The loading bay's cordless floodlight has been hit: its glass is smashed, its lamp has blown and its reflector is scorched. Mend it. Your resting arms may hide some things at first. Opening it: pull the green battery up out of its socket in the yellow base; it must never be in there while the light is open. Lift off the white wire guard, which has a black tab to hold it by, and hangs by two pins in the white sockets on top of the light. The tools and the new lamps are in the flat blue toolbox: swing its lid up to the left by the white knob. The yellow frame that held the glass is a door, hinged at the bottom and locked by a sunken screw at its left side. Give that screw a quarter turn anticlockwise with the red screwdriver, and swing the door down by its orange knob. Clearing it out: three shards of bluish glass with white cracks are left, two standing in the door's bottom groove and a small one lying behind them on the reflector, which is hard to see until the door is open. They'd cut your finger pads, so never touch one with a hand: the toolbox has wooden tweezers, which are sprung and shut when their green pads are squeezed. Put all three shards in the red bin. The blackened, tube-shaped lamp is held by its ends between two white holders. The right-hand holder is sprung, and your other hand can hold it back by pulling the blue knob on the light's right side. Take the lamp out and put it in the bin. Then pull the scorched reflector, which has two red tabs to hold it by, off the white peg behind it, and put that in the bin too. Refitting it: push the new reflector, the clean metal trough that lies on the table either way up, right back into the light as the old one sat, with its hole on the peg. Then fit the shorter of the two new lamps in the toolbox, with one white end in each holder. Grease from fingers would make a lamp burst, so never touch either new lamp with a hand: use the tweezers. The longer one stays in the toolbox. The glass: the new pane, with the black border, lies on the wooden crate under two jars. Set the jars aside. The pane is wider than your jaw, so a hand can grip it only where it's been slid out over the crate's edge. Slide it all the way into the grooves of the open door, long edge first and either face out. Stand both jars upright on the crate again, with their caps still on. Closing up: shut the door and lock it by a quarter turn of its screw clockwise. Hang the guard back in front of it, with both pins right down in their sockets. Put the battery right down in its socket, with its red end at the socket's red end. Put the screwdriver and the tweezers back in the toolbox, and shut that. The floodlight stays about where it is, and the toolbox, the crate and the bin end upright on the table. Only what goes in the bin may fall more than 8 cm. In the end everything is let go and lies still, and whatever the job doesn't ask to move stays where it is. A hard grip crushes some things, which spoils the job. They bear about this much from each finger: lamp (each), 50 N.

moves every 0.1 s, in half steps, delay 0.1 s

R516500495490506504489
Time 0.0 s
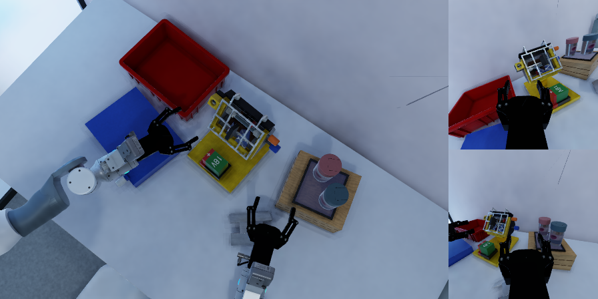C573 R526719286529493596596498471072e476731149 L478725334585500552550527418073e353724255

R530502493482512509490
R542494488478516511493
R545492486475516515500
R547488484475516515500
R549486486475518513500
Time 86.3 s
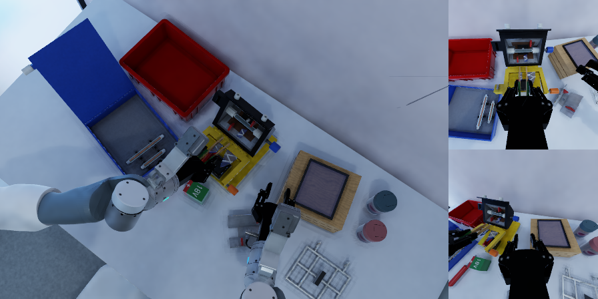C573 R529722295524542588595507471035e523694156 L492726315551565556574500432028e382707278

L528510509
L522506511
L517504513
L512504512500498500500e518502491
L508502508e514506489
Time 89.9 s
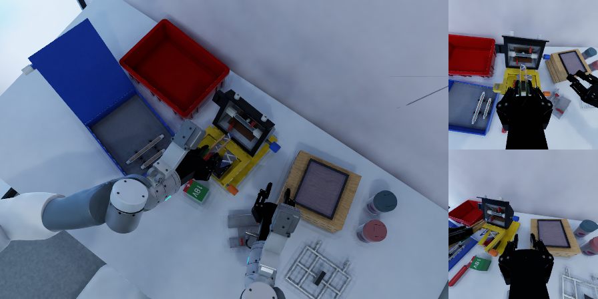C573 R529722295524542588595507471035e523694156 L490717316552565554579487440024e385711274

L470462547479482475490
L470468547479480475490
L470476547479480475490
L472482545477482477490
L470490545477482477490
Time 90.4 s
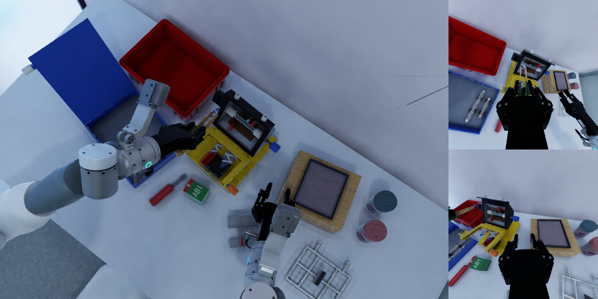C573 R529722295524542588595507471035e523694156 L483709327558564551581458459024e382712273

L470496547479480475490
L468508547477480477490
L468514547477482477490
L470520547477482477490e472508495
L468528547477480477490e470510495
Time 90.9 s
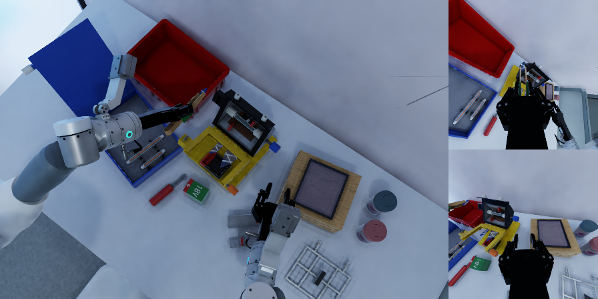C573 R529722295524542588595507471035e523694156 L477709339565559548573435482024e378715271

L466534549479480477490
L468540547477482477490
L468550545477482479490
L470550541479482481490
L481538525485488487490
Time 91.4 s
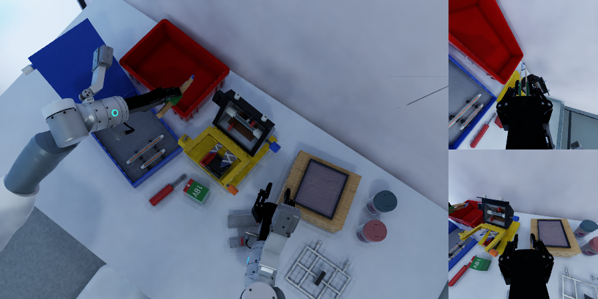C573 R529722295524542588595507471035e523694156 L469718350568555548559420507024e373718268

L487532519488492488490
L491528518490492488490
L487530519490492490490
L490524512492494492490
L492520510494494494490
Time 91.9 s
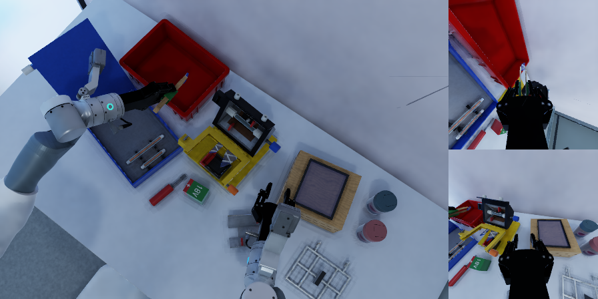C573 R529722295524542588595507471035e523694156 L466724355570553549551416517024e372720265

L496516508494496496490
L496514508496498496490
L496512508496496494490
L494514508496496494490
L496514506496498496490
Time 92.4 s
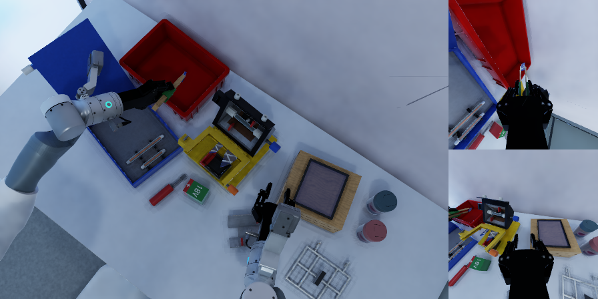C573 R529722295524542588595507471035e523694156 L465727357571551549547414522024e372720264

L498508502
hold
hold
hold
L500502500498500500514
L500500500500500500506
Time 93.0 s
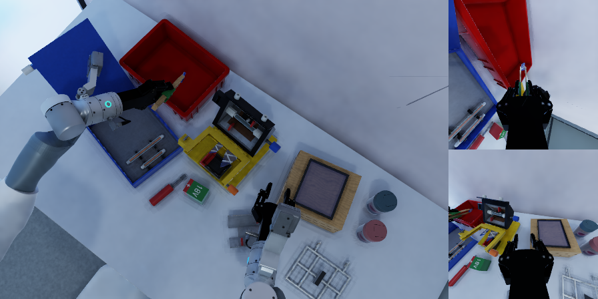C573 R529722295524542588595507471035e523694156 L464729357571552548546415523025e372721264

hold
hold
hold
hold
hold
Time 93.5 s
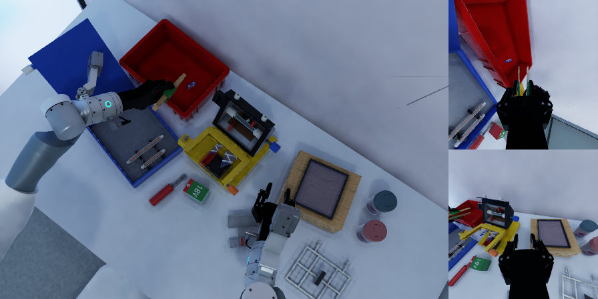C573 R529722295524542588595507471035e523694156 L464728357571551549546414523032e372721263

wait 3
L513490473504500490500
L524478449507502482500
L520488453503504486500
L522474443505504482500
L533450425509504472500
L536444408507506472500
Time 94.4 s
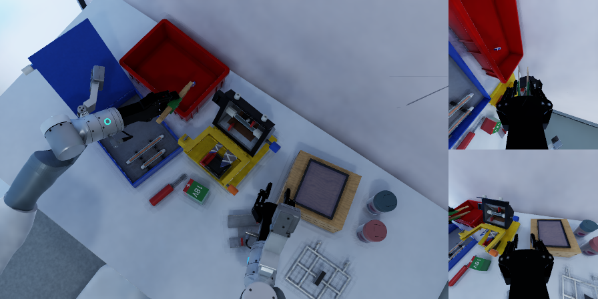C573 R529722295524542588595507471035e523694156 L471719344580533550530406515032e370726254

L534444409503506478500
L529450419501506482500
L525462427499506486500
L521472435498506488500e483506479
L514484457500504492500e480502497
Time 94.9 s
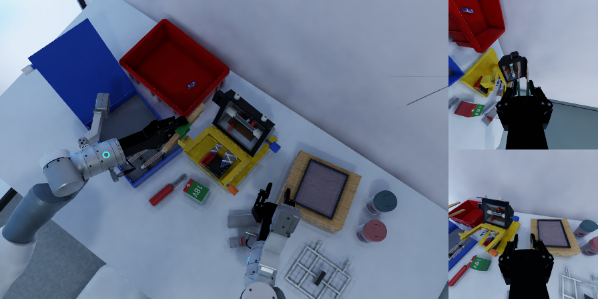C573 R529722295524542588595507471035e523694156 L478707324587520546515402513032e370730242

L510506458500504498500
L514518441496506498500
L519520427494506496500
L515536435494504498500
L514550443492506500500e467500479
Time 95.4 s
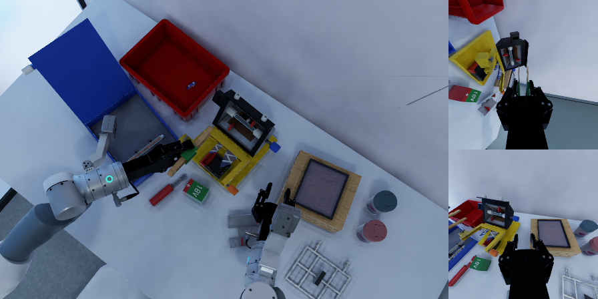C573 R529722295524542588595507471035e523694156 L482711311589518542513402515032e365731236

L510560448492504502500e463498485
L505542468
L505548472496504504500
L505556470496502504500
L505564466494502504500
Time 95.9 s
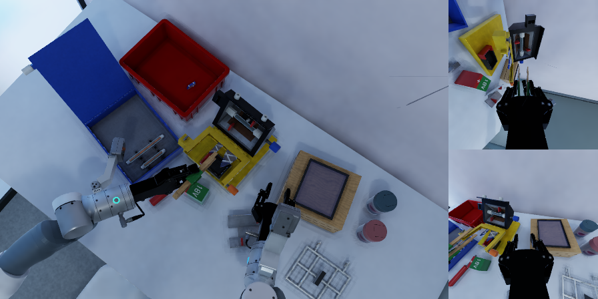C573 R529722295524542588595507471035e523694156 L484722302589521539515403518032e361731232

L517552487494502502500e494500506
L524542509e507500524
L519524513
L517514515
L519508519
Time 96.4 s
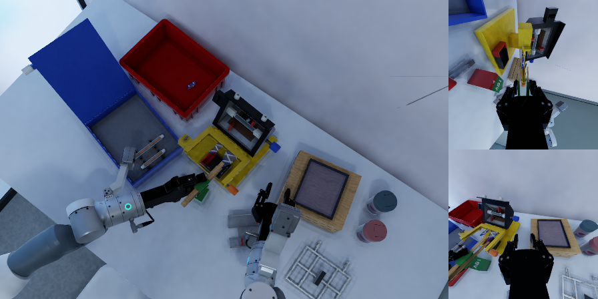C573 R529722295524542588595507471035e523694156 L488731302590523538516403520032e361731233

L519506521
L517504517
L512504512e503496524
L510502510e501496524
L508504512
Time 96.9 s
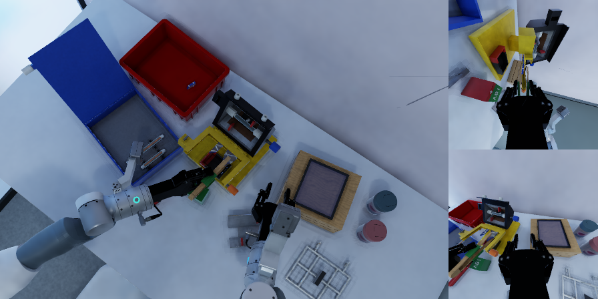C573 R529722295524542588595507471035e523694156 L491732305590523538516403520032e364730237

L509504514
L510504512
L508502508
L504500502
hold
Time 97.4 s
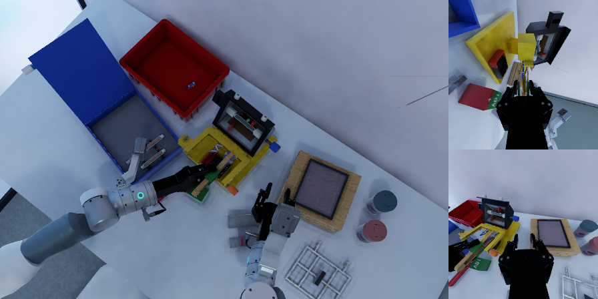C573 R529722295524542588595507471035e523694156 L493733307589523538516403520032e365730239

hold
hold
L504498500496500502468
L504496498492500504468
L502496500496500502479
L500500500500498502480
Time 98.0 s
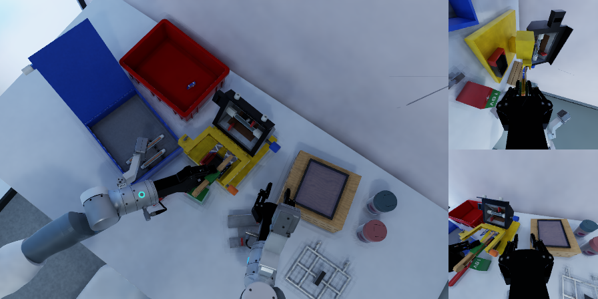C573 R529722295524542588595507471035e523694156 L493732307589526537518404523021e366730239

L492498492500498500480
L483494481
L481474481e478498499
L485456487e484498509
L492432490
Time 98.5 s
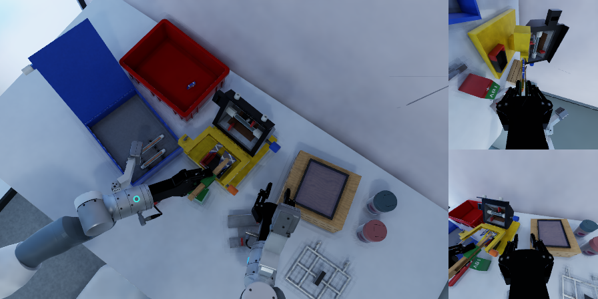C573 R529722295524542588595507471035e523694156 L490728304589526538518405524020e364730239

L494420494
L498444500
L498476504
hold
hold
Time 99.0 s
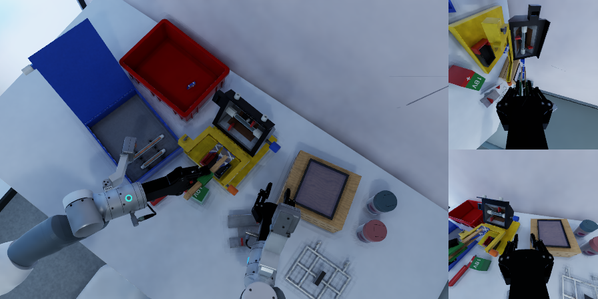C573 R529722295524542588595507471035e523694156 L490718303589526538518404523020e363729243

L479496523508502510490
L460494546515502519490
L451488564521502523490
L450486562521504521490
L458488554519502517490
L460494554519500519490
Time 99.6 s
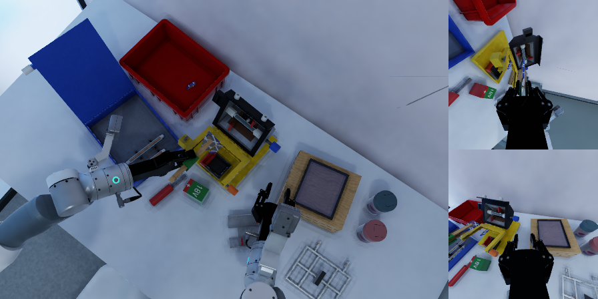C573 R529722295524542588595507471035e523694156 L479717315585536539535407509020e359726252

L458498558521502521490
L462498558519502519490
L466506561517500519490
L471514567517502519490
L471516567517502519490
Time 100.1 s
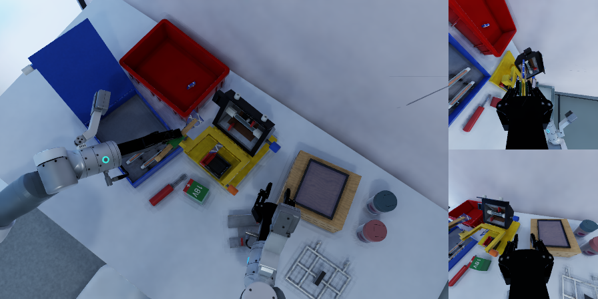C573 R529722295524542588595507471035e523694156 L471719328579544543551414493020e355721261

L475520567517500519490
L481524567517502519490
L483528569517502519490
L486516549511500514490e507490516
L490516540508500512490
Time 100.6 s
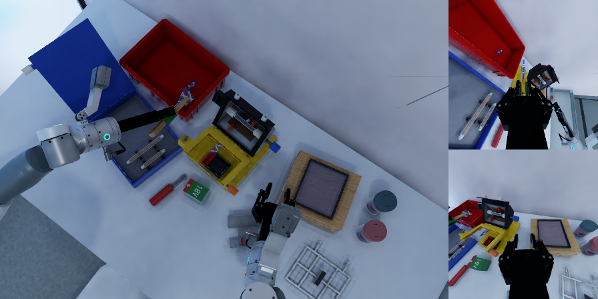C573 R529722295524542588595507471035e523694156 L466725343572550548564425482020e354716269

L492516542510502512490
L490518542510502512490
L490514538508500510490
L491512530506500508490
L495506518
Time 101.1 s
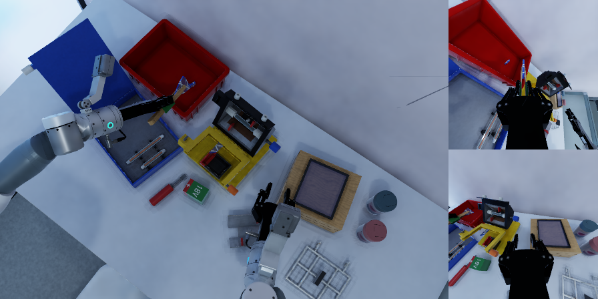C573 R529722295524542588595507471035e523694156 L464729352569552551569432475020e355714272

L495506514504500504490
L497506514504500504490
L495508516504500506490
L495506516504500506490
L495506516
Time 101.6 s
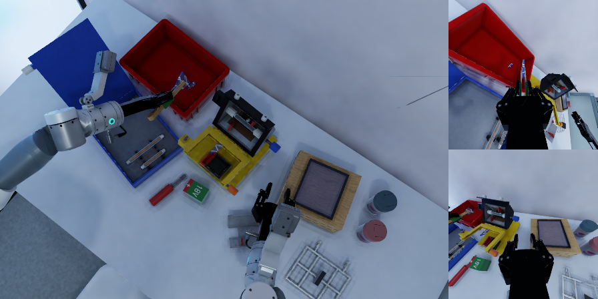C573 R529722295524542588595507471035e523694156 L464730355567553552571435473020e356713273

L495506516502500504490
L496504512
L498500506
hold
hold
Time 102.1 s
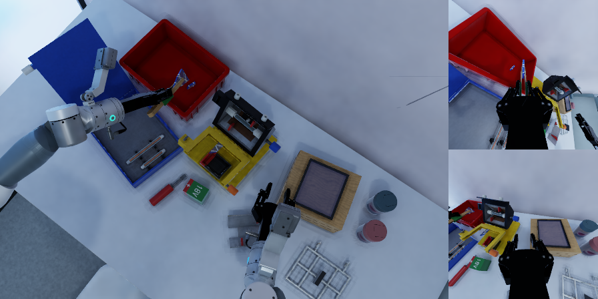C573 R529722295524542588595507471035e523694156 L463731357566553553572437473020e356712274

hold
L498500502502500500514
L498500502502500500506
hold
hold
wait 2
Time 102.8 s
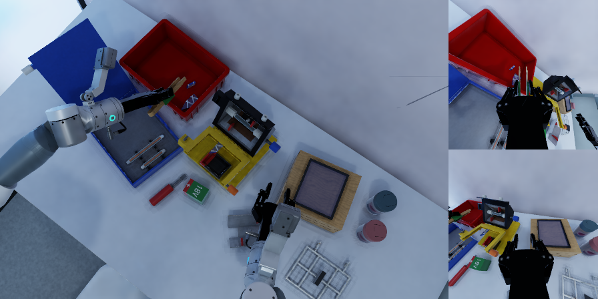C573 R529722295524542588595507471035e523694156 L463731357566553553572437472028e356712274

hold
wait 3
L507484474494498490500
L514470449487496483500
L512478459491498486500
L514464449489498482500
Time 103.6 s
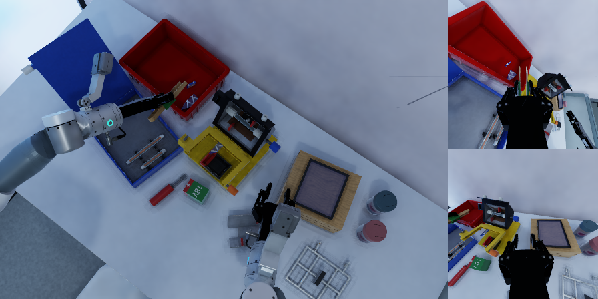C573 R529722295524542588595507471035e523694156 L465727350569550552568430477028e355715270

L519442429483494473500
L526426413479494467500
L524430411477496469500
L521444423479498473500
L519458429481498475500
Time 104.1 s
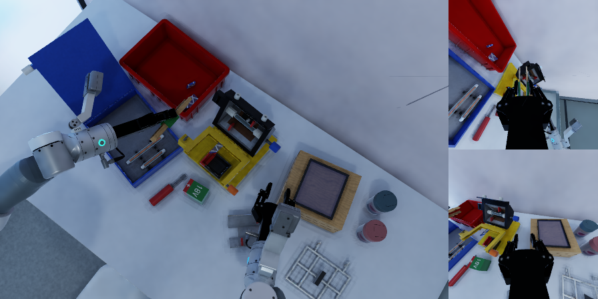C573 R529722295524542588595507471035e523694156 L470711331578541547549413493028e356721262

L514474445485498481500
L516494441483500481500
L517508433479498477500
L514512445483500483500e508524442
L512532451485502487500
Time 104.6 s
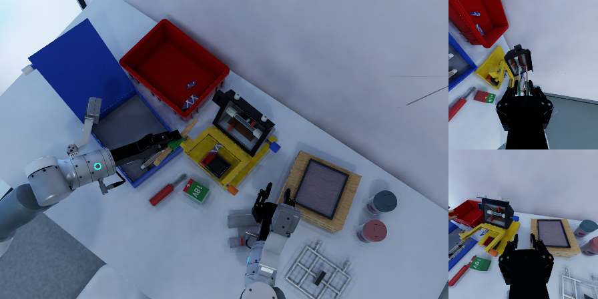C573 R529722295524542588595507471035e523694156 L474710317584533543533406507028e357726251

L510546458483500485500
L510562450481500487500
L510568456484500489500
L510574462486500491500
L507566472488500492500
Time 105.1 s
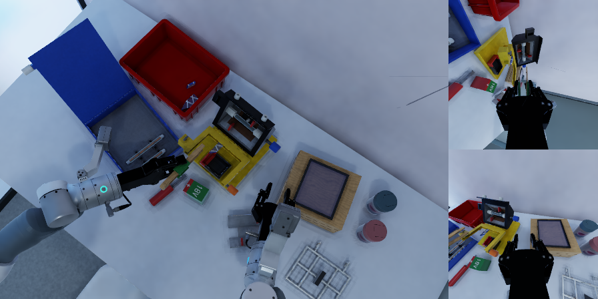C573 R529722295524542588595507471035e523694156 L477722307588526539521404518028e356729238

L518552493490500494500
L526540511494500496500
L521522513
L519510515
L519506519
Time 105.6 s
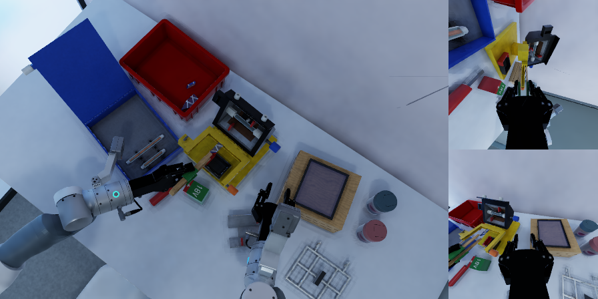C573 R529722295524542588595507471035e523694156 L481730308589526538518404523028e357730236

L519506519
L515504517
L512502512
L512500510
L512502510
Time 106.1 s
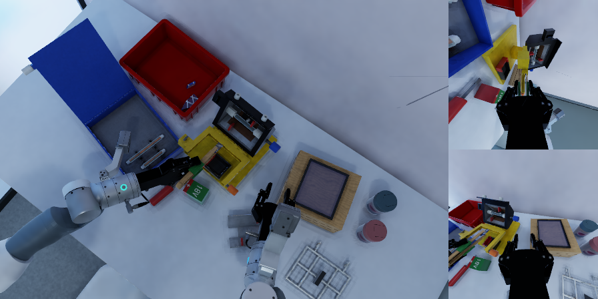C573 R529722295524542588595507471035e523694156 L484732311589526538518404522028e360730238

L512502512
L512504512
L508500506
L504498502
hold
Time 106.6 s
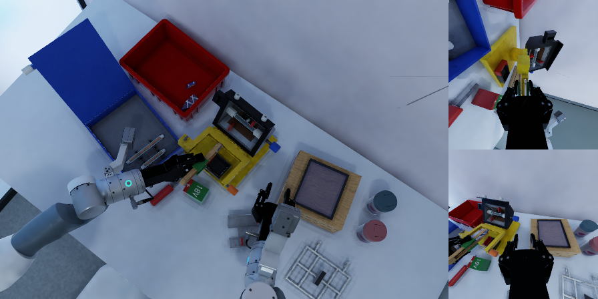C573 R529722295524542588595507471035e523694156 L485732313589526538518404522028e362730240

hold
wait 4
L500504500500500500472
L498506502502500498472
L498506500502500500480
L498506500502500500480
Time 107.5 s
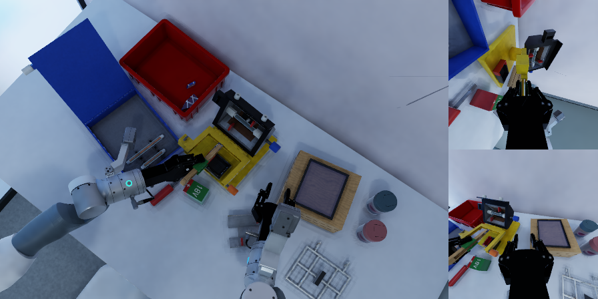C573 R529722295524542588595507471035e523694156 L486732313589524538517404522020e362730240

L490502492500500502480
L481498483
L479476481
L483458485
L490432492
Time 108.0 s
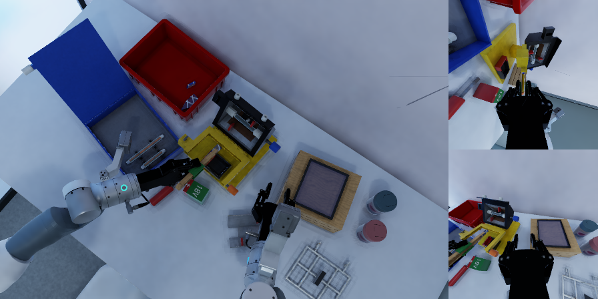C573 R529722295524542588595507471035e523694156 L483728310589525538518404522020e360730239

L492422496
L494444500
L498474502
hold
hold
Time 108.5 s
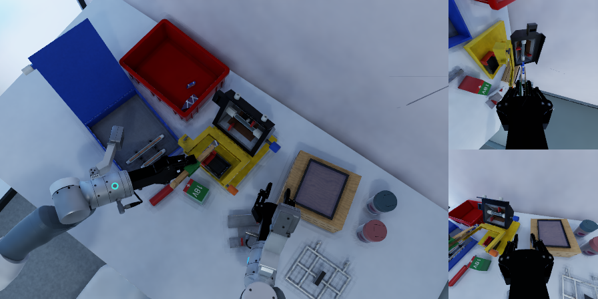C573 R529722295524542588595507471035e523694156 L482719309589525538518404522020e361729241

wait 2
L487482517508496508490
L475468531515494517490
L470462547521492525490
L470466559523492529490
L475484563523494529490
L477500567523494529490
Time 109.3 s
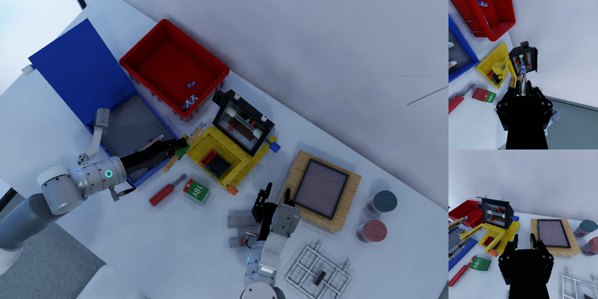C573 R529722295524542588595507471035e523694156 L475713321579537548538408508020e362727250

L486510545513496519490
L490516542511498518490
L486532555515498523490
L484530555513496521490
L486530553513498519490
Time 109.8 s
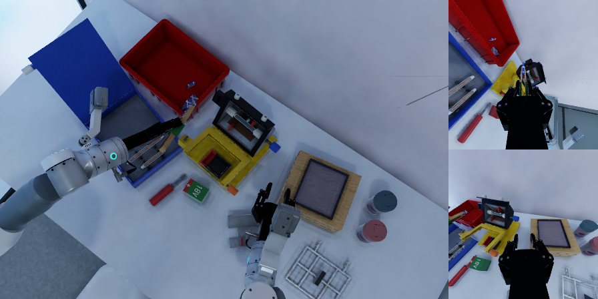C573 R529722295524542588595507471035e523694156 L471719334570545556555416499020e362723260

L486536559513498521490
L484540561513498523490
L486532555513498521490
L488524547511498518490
L491518536507500514490
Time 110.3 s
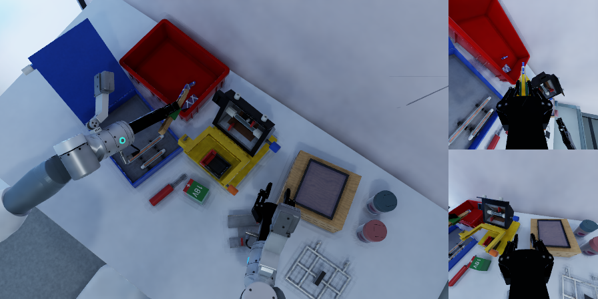C573 R529722295524542588595507471035e523694156 L468727347560550562569428492020e362719266

L491516530506500512490
L491512526506498510490
L497510514502500506490
L496506510502500504490
L494506512502500506490
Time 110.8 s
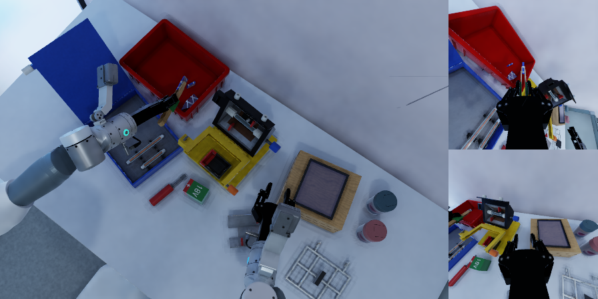C573 R529722295524542588595507471035e523694156 L467729352557552564573433489020e363717269

L495508514502500506490
L495508516504500506490
L495508516504500506490
L496508512
L496504506
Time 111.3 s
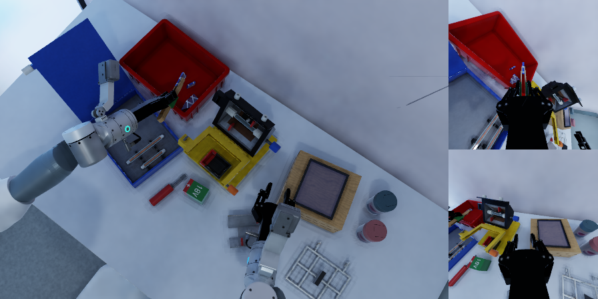C573 R529722295524542588595507471035e523694156 L466731355555553565576436488020e364717270

L498502502
hold
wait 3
R498502506502506510500 L498502500500500502514
R498502510507510520500 L498502500500500502506
R499502514509514528500
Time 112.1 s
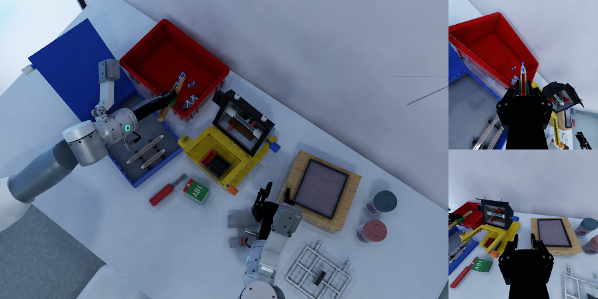C573 R528722296524542588594515468035e522695157 L465731356554553565577437488029e364716270

R501506514509518532500
R499504516511518534500
R499506516509516534500
R499506516509516532500
R499504516511518532500
